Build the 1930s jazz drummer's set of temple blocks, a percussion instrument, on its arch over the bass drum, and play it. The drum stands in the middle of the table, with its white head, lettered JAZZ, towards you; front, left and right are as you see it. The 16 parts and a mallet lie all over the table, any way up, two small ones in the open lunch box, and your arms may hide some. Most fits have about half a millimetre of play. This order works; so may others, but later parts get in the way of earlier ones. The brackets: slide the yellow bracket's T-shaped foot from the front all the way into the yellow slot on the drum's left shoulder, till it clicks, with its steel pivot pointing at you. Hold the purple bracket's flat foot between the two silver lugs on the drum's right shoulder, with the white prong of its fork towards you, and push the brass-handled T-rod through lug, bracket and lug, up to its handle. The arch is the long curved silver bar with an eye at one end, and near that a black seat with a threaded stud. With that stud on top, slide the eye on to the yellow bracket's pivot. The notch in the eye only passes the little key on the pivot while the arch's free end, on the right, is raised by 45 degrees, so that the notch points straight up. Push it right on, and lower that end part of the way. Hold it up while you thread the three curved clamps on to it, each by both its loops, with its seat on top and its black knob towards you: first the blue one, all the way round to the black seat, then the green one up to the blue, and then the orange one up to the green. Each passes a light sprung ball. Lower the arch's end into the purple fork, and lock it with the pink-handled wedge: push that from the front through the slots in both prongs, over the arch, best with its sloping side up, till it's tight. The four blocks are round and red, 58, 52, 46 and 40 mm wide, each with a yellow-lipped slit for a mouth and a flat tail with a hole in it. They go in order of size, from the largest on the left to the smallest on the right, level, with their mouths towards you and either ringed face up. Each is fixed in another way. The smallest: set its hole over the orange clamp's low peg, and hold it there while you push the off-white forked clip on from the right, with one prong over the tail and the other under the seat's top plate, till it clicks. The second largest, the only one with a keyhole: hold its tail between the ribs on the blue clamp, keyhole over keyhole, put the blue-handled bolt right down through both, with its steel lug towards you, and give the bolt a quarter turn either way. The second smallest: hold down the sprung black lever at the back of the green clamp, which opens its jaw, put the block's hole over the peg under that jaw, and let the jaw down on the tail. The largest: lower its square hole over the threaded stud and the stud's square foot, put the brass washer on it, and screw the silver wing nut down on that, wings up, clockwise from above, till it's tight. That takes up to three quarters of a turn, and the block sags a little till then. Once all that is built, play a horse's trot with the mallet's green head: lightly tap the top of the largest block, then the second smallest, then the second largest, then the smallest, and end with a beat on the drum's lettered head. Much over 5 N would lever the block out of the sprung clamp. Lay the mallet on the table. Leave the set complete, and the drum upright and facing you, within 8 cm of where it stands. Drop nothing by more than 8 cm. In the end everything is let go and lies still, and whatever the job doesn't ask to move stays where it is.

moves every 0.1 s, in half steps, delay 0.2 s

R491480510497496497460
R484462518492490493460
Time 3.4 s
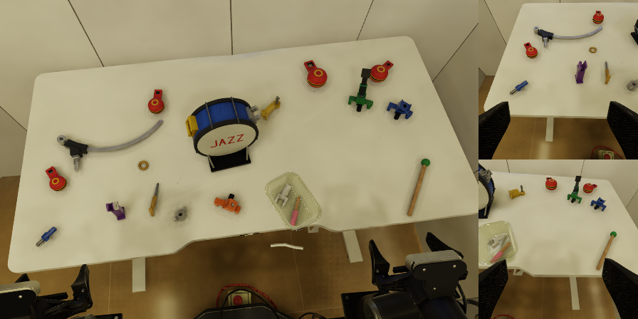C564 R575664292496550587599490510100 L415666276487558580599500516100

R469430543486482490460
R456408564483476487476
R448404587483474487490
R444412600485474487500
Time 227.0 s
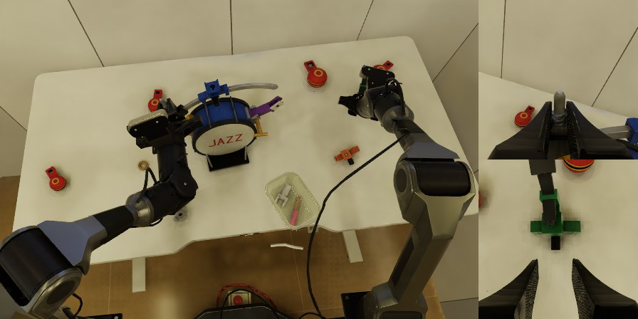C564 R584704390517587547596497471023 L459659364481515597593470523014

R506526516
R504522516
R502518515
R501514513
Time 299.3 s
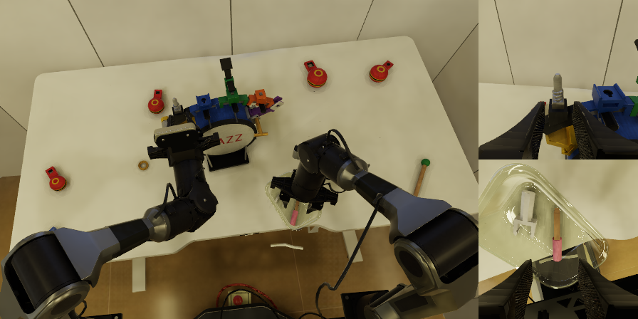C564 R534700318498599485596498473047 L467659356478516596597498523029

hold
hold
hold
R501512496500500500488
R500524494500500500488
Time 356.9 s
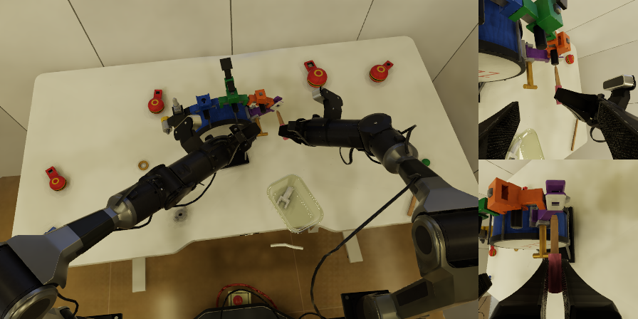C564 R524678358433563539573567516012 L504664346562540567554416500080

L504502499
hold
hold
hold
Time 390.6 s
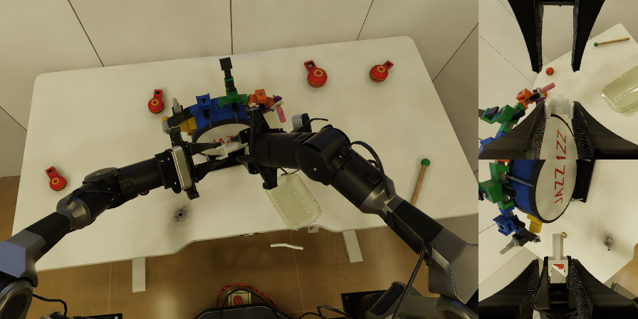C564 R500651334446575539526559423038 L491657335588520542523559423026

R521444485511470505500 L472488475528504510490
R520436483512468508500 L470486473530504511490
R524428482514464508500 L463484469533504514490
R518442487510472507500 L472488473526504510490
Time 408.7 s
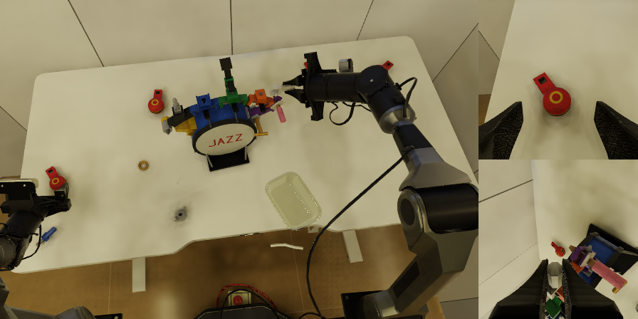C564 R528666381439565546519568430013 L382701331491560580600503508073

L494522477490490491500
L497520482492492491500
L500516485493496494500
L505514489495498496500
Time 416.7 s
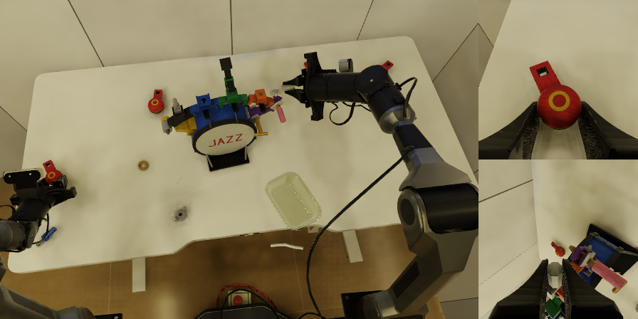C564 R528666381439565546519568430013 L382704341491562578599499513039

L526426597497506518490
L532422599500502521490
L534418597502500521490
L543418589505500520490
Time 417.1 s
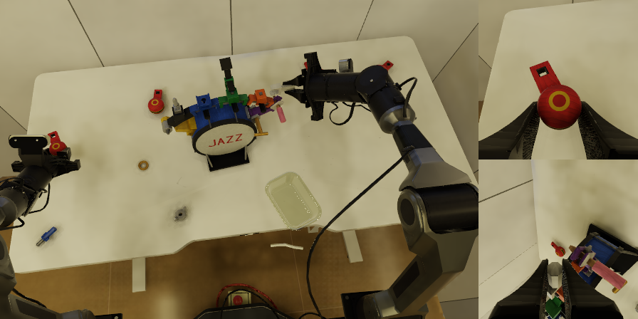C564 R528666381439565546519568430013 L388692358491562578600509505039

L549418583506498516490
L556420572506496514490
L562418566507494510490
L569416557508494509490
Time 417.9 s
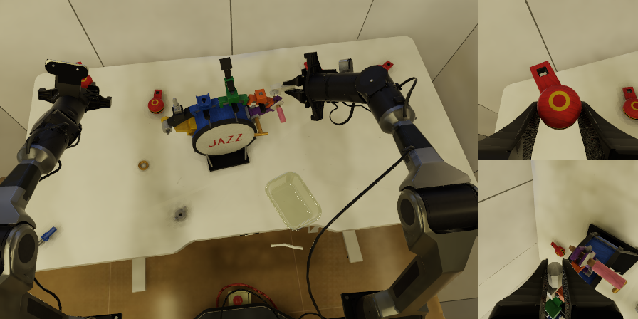C564 R528666381439565546519568430013 L411662385485550585597524503039

L594420513503496497490
L598424499502498494490
L600428491500500494490
L601432481498502491490
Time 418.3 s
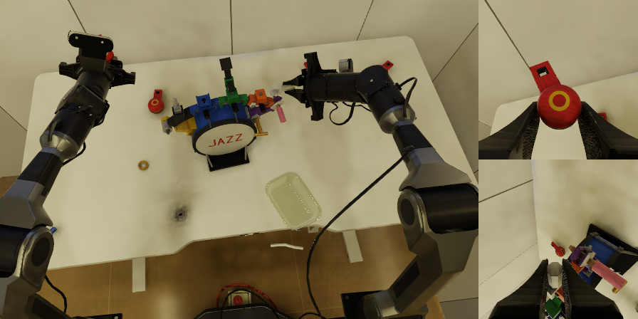C564 R528666381439565546519568430013 L429647389487546588597524502039

L601434473498502491490
L589444467496502491490
L576454468494502492490
L566462467494502492490
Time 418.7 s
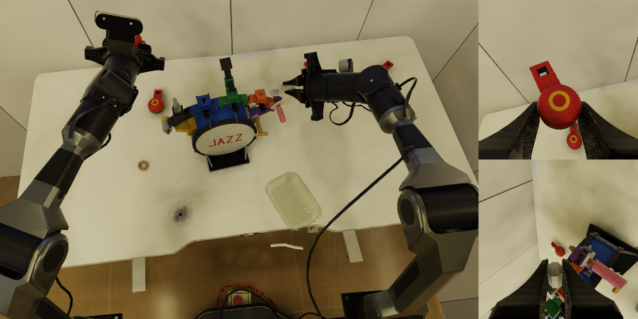C564 R528666381439565546519568430013 L448635386492545589598519499039

L540478476493500494490
L539480472493502494490
L547476468493504494490
L560470459493506494490
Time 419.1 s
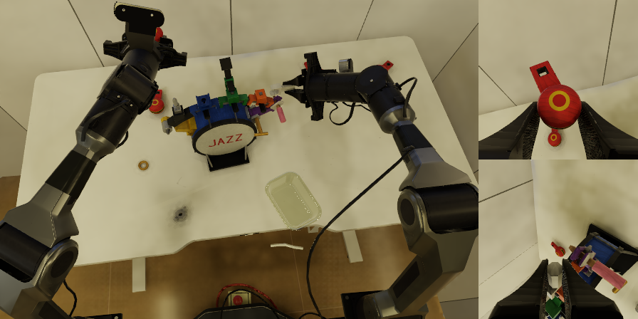C564 R528666381439565546519568430013 L458629383496547588599515496039

L542478469493504494490
L542480464493504494490
L545478459492504493490
L556474452492506493490
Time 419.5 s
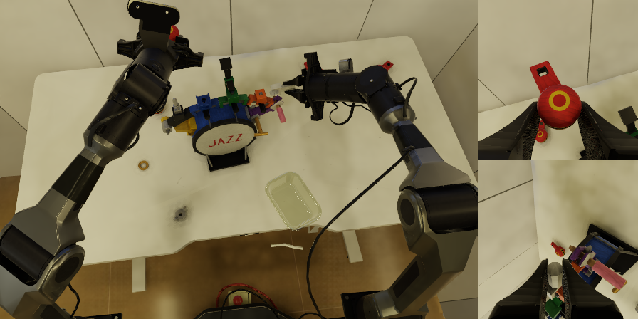C564 R528666381439565546519568430013 L468624378502548588599512491039

L540482462493506494490
L539484459492506493490
L541482451490508493490
L550472442490510493490
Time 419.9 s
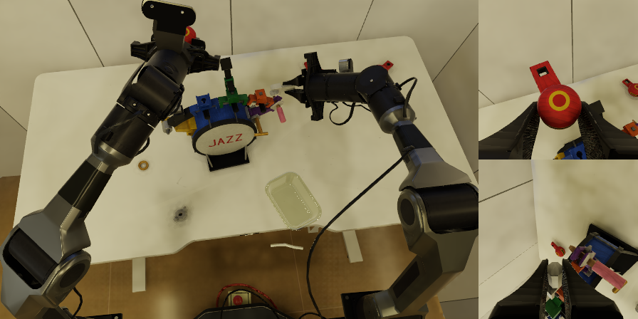C564 R528666381439565546519568430013 L477620371508550586599508487039

L536482456491506495490
L540494455491506495490
L549506452488508497490
L546508457488508497490
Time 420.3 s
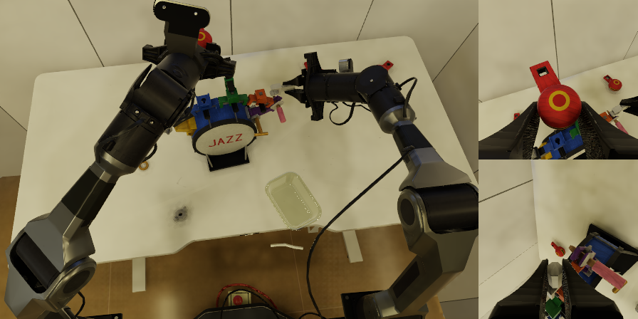C564 R528666381439565546519568430013 L485616364514552584598504481039

L543532475488504497490
L538554492490500497490
L539572501490498499490
L543580508492498500490
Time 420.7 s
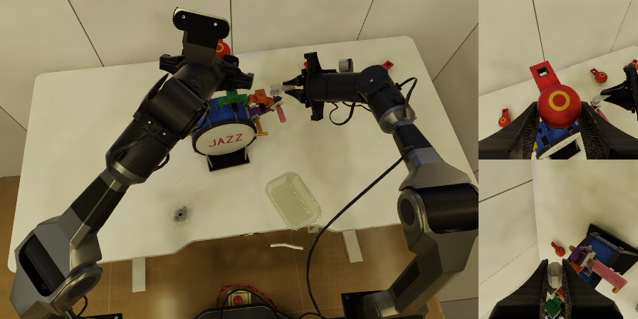C564 R528666381439565546519568430013 L493619359519556581597502476039

L543580510494498500490
L542578512494496500490
L529554508
L528554510
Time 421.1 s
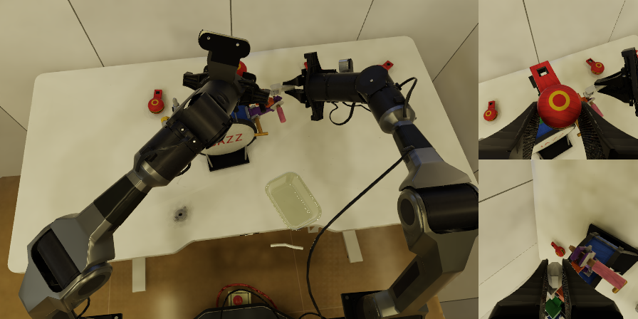C564 R528666381439565546519568430013 L500633360518559578597501477039

L530558511496498499490
L536570512496498499490
L527556508
L525552507496498501490
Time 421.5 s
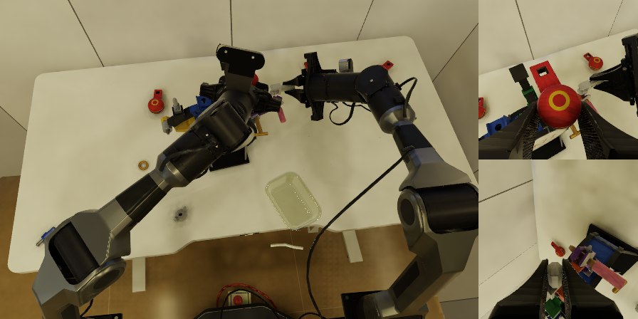C564 R528666381439565546519568430013 L506642362518561577597500477039

L523546507
L523544507496498501490
L521538506
L515528506
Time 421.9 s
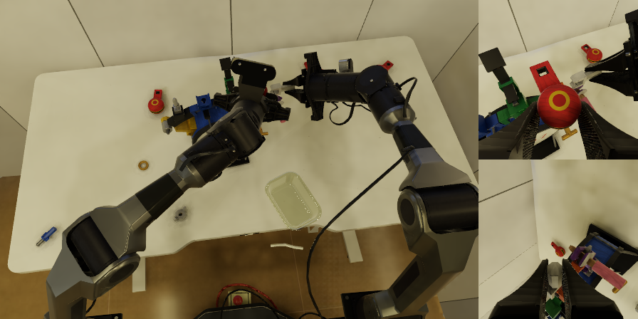C564 R528666381439565546519568430013 L510652363517563576597501477039

L511518505
L507510504
L505510504
L506512502500496500490
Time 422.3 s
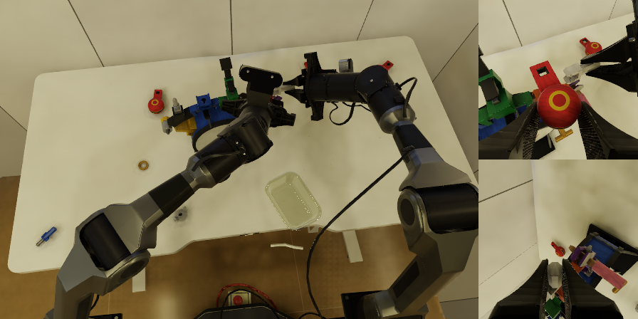C564 R528666381439565546519568430013 L513657364517564575597501477039

L504516501
L504516501
L499510502
L498502501
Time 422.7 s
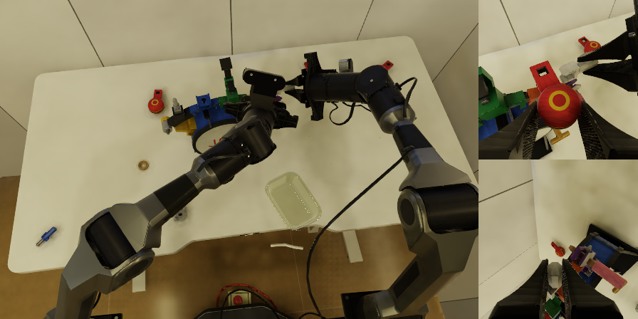C564 R528666381439565546519568430013 L514660364516564575597501478039

hold
hold
hold
hold
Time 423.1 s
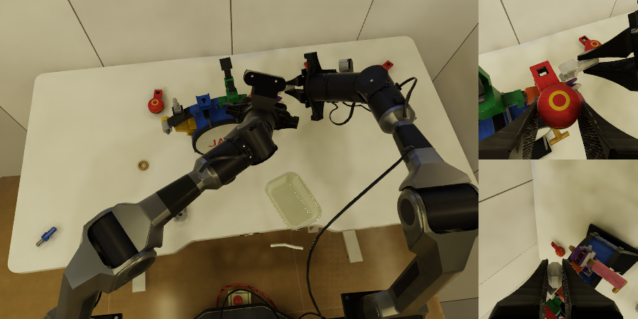C564 R528666381439565546519568430013 L514660364516564575598501478039

hold
hold
L498506501
L498512501
L499516502501500498490
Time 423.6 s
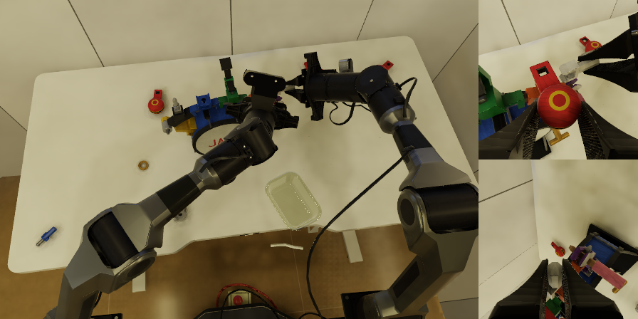C564 R528666381439565546519568430013 L514660364516564575598501479039

L499518502
L501516504
L498510506503498497490
L496502505
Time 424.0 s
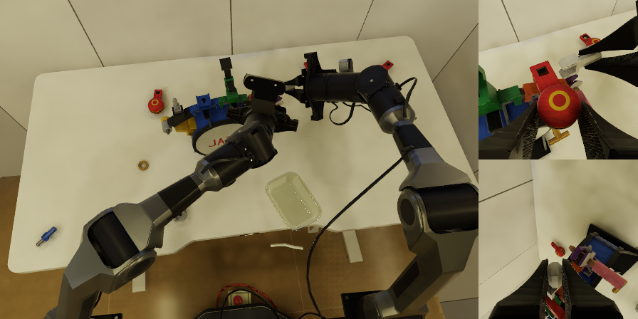C564 R528666381439565546519568430013 L515664364516564575598501479039

L497500503
L497496503
L498496501
L498496501
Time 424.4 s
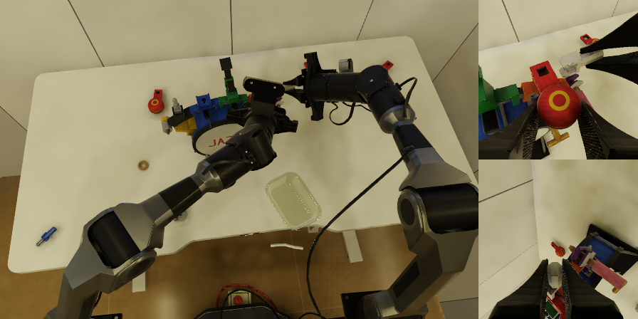C564 R528666381439565546519568430013 L515665365516563576598500480039

L498496501
L498496501
L498496501
L498496501
L498498501
L498498501
L498496501
L498496501
L498496501
L498496501
L498496501
L498496501
L498496501
L498496501
L498496501
L498496501
L498498501
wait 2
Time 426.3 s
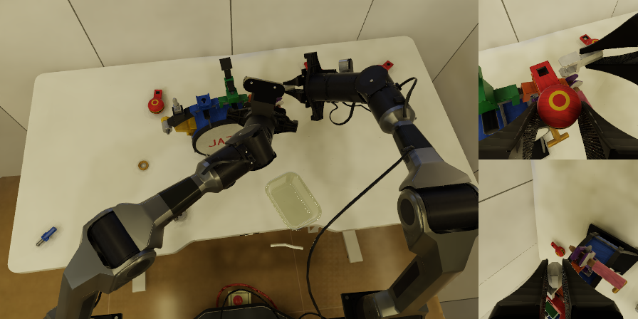C564 R528666381439565546519568430013 L515664365516563576598500479039

hold
L498502501
L498506501
L498508501
L499510502
L499508502
L500504500
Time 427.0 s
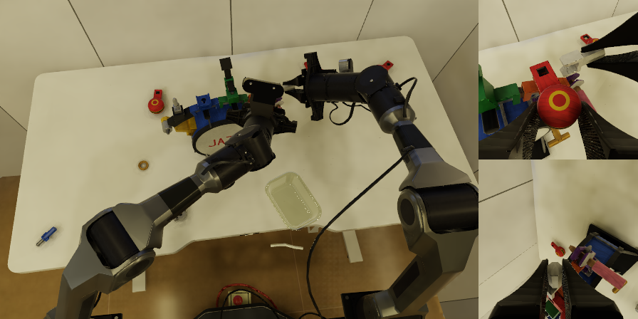C564 R528666381439565546519568430013 L514666365516563576598500479039

hold
hold
hold
L500510500
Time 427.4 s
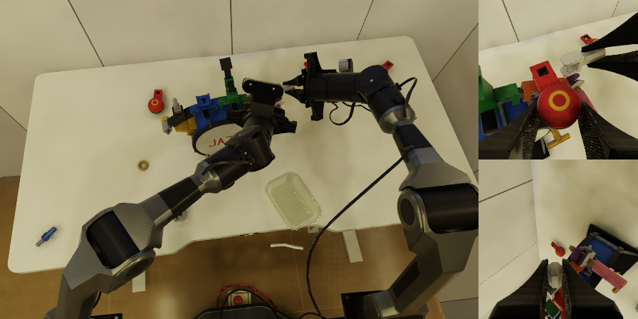C564 R528666381439565546519568430013 L514666365516562576598499479039

L499516498
L499516498498500501490
L501516498
L501514498
L499514498
L499514498
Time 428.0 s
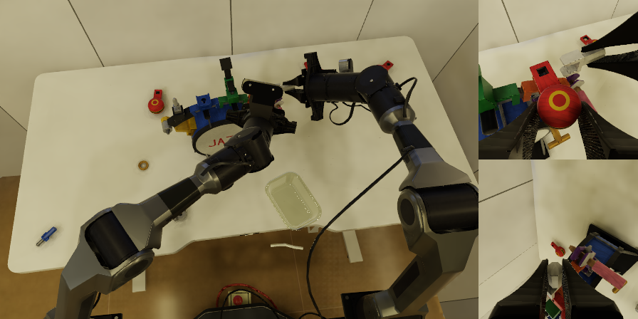C564 R528666381439565546520568430013 L514666365517562577598499479039

L501516498
L501516498
L499514498
L499514498
L501514498
L499514498
L499514498
L499516498
L501516498
L501514498
L499514498
L499514498
L501516498
L499514498
L499514498
L501516498
L501514498
L499514498
L499514498
L501516498
L501516498
R494500498 L499514498
R488500497503500503490 L499514498
R483500493 L501516498
R489500495 L501516498
R493496496 L499514498
R497494497 L499514498
R499494498 L501516498
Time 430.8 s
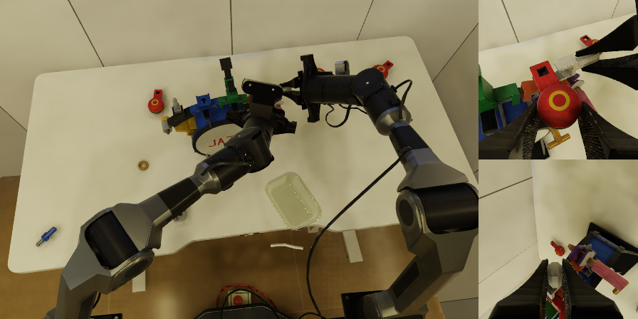C564 R526667381439564546520569430013 L514666365517562577598499479039

R499494498 L501516498
R499494496 L499514498
R499494496 L499514498
R499494496 L499514498
R499494498 L501516498
R499494498 L501516498
R499494498 L499514498
R499494498 L499514498
R499494498 L501516498
R499494498 L501516498
R501496498 L499514498
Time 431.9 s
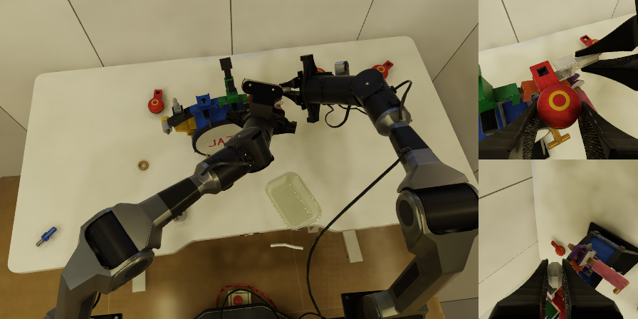C564 R526667381439564547519569430013 L514666365517562577598499479039

L499514498
L499514498
L501514498
L501516498
L499514498
L499514498
L499516498
L501514498
L501514498
L499514498
R498498499499500502490 L499514498
R498496499 L501516498
R494496498 L501514498
R490498497 L499514498
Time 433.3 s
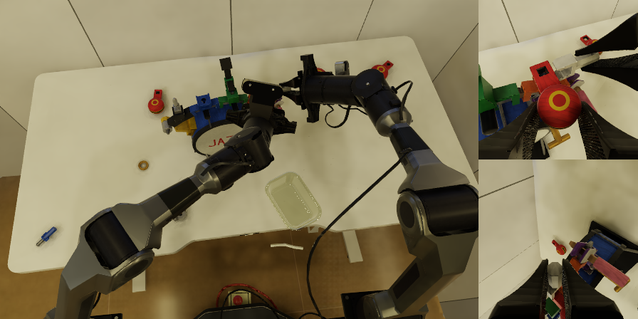C564 R525666381438563547518570431013 L514666365517562577598499479039

R488498497 L499514498
R486500498 L501516498
R490500499 L501516498
R494500498 L501514498
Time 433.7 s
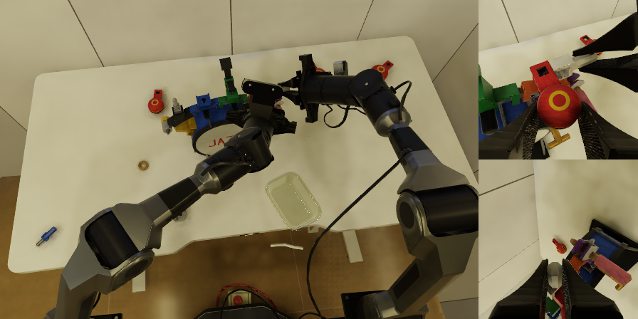C564 R524666380438563547519570431013 L514666365517562577598499479039

L499514498
L499514498
L499516498
L501516498
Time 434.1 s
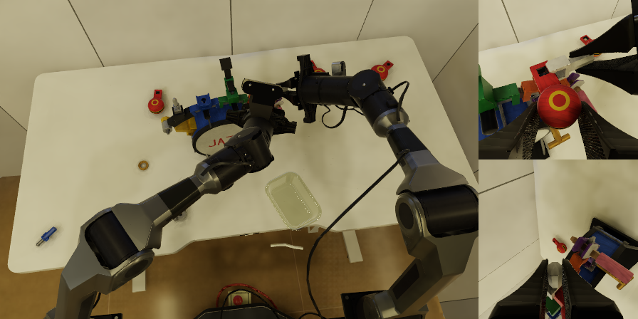C564 R523666380438563547519570431013 L514666365517562577598499479039

L501516498
L499514498
L499514498
L501514498
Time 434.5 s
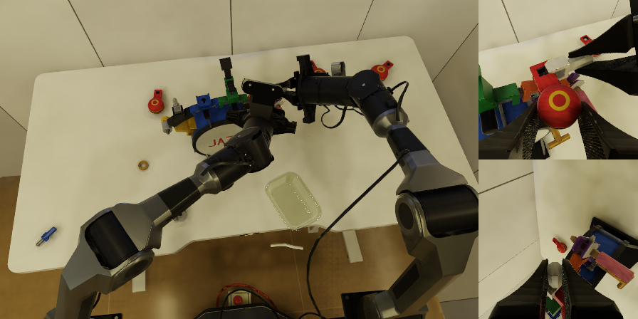C564 R523666380438563547518569430013 L514666365517562577598499479039

L499516498
L499514498
L499514498
L501516498
L501514498
L499514498
L499514498
L499514498
L499514498
L499514498
L501514498
L501514498
L499514498
L499514498
L501514498
R496500499 L501514498
R492500500 L499514498
R488500499 L499514498
R486500498 L501514498
R486500498 L501514498
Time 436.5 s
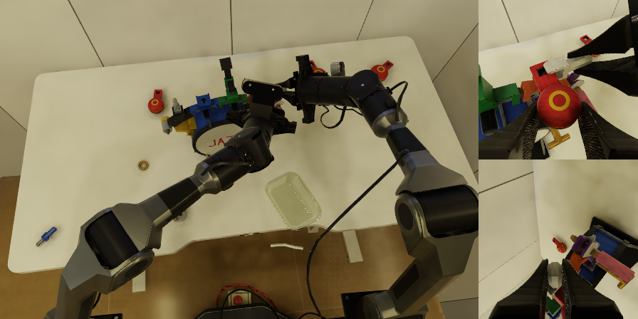C564 R522666380438563547518570430013 L514666365517562577598499479039

R487500496 L499514498
R487500496 L499514498
R487500496 L501514498
R487502496 L501514498
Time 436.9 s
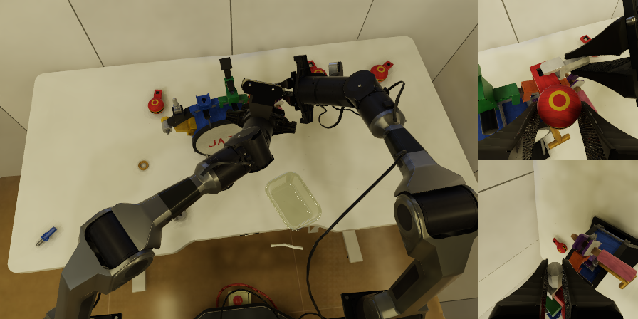C564 R522666380439563548518570431013 L514666365517562577598499479039

R487500496 L501514498
R487500496 L501514498
R488500497 L501514498
R488502497 L501514498
R487500496 L501512498
R487500496 L499512498
R488502497 L501512498
R487502496 L501512498
R487502496 L501512498
R488500497 L501512498
R488502497 L501512498
R487500496 L501510498
R487500496 L499510498
R487500496 L499510498
R487502496 L501510498
R487500496 L499510498
R488500497 L499510498
R490502497 L499510498
R494502498 L501510498
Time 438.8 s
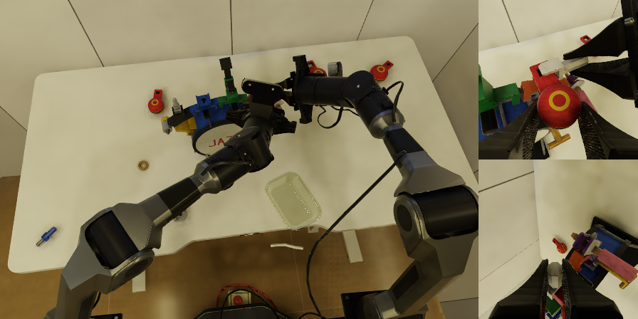C564 R521666380439563547519570431013 L514666365517562577598499479039

L498510499
L498510499
L498510499
R493502496 L498510499
R490504493497498503490 L498510499
R488504492 L500510500
R488504492 L498510499
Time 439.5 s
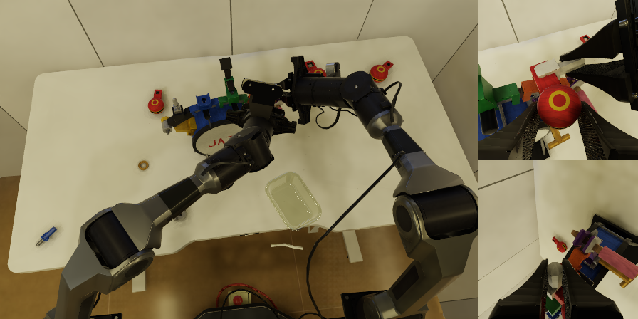C564 R520666379439563547518570431013 L514666365517562577598499479039

R488504492 L498508499
R488504492 L501510498
R488504492 L498510499
R488504492 L498510499
R488504492 L498508499
R488504492 L501510498
R488504492 L499510498
R490504493 L499510498
R490504493 L500510500
R490504493 L500510500
R488504492 L499508498
R488504492 L499508498
R490504493 L498510499
R490504493 L500510500
R490504493 L501510498
